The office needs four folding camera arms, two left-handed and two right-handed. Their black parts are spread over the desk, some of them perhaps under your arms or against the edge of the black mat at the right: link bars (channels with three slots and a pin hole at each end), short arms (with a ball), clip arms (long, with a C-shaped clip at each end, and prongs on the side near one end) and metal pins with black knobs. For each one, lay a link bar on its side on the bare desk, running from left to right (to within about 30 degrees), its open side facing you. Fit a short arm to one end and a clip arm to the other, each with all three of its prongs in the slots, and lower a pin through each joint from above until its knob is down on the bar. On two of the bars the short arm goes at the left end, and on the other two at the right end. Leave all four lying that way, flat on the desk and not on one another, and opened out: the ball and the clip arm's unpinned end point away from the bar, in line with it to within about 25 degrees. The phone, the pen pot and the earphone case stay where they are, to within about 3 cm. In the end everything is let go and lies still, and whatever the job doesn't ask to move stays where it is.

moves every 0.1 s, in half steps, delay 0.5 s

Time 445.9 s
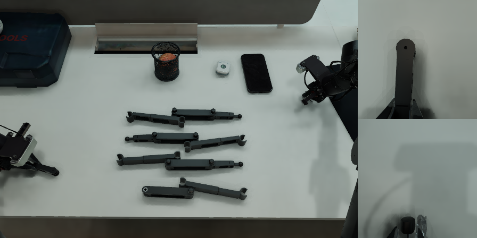C559 R598680381477590536583499556013 L402679322557580483471501404013

R500442502 L498504498
R500452508506500500490 L498504498
R500466508506500500490 L498504498
R500474508506500500490 L498504498
R500474510508500502490 L498504498
R502474510508500502490 L498504498
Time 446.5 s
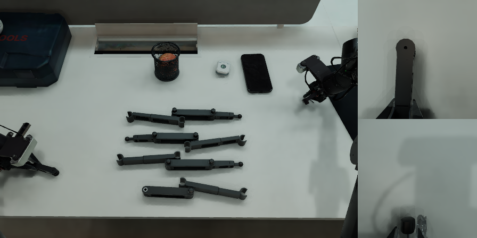C559 R598676379478592532583501555013 L402679322557580483471501404013

R503474512508500502490 L498504498
R498474510508500502490 L498504498
R498482506 L498504498
R500490504 L498504498
L498504498
L498504498
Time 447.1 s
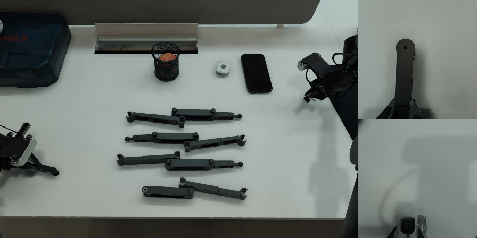C559 R598675379478592532583501555013 L402679322557580483471501404013

L498504498
L498504498
R499494480500490498490 L498490498
R498488458498480498490 L498476498
R494488414498458498490 L502448496500500502490
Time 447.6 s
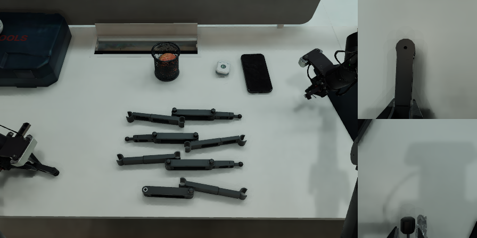C559 R598673380477591534583500556013 L402679322557580483471501404013

R490492376496442496490 L508420498
R490512370500436498490 L547416488502492504490
R486528378502436500490 L587428474500486506490
R490534422504456502490 L621448467500480504490
R494528462504476502490 L631464468502474502490
R497532488502490502490 L637484470504472498490
R496540494 L639498472504472494490
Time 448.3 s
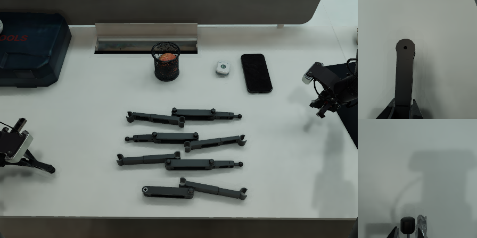C559 R596670359469592524562500579013 L404670320554582483470500405013

R498536496 L633514474501474488490
R498530494 L629522476499476484490
R496516494 L596524488499480484490
R496512494 L564518499501486486490
R498512492 L536524506502490490490
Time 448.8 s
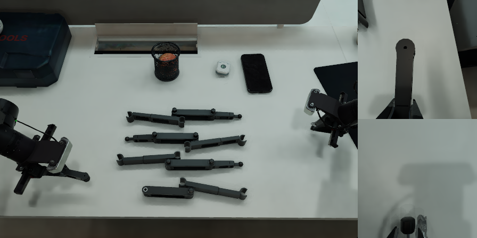C559 R595677349464591520545498589013 L435665309552585489482499402013

R498512492 L526530507502494492490
R496512492 L524522507502496494490
R496512492 L528508509504498494490
R498508494 L524496509504498494490
R498506494 L518492507502498494490
